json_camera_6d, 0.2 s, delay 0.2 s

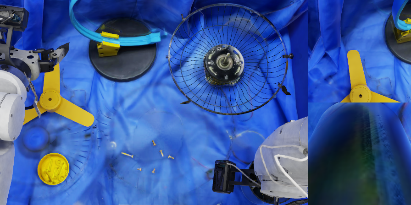R 257 180 970, 10 28 95, 14 -95 27, 11. L -245 -126 882, 9 -60 80, 99 12 -3, 120. Camera 1022, 0 -27 -96
{"right": {"position": [0.257, 0.180, 0.970], "rotation": [-0.985, -0.105, 0.137, 0.138, -0.954, 0.267], "gripper": 0.011}, "left": {"position": [-0.245, -0.126, 0.882], "rotation": [0.082, -0.794, -0.603, 0.992, 0.122, -0.026], "gripper": 0.120}}

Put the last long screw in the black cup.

{"right": {"position": [0.257, 0.176, 0.955], "rotation": [-0.985, -0.100, 0.138, 0.135, -0.953, 0.270], "gripper": 0.010}, "left": {"position": [-0.245, -0.126, 0.882], "rotation": [0.082, -0.794, -0.603, 0.992, 0.122, -0.026], "gripper": 0.120}}
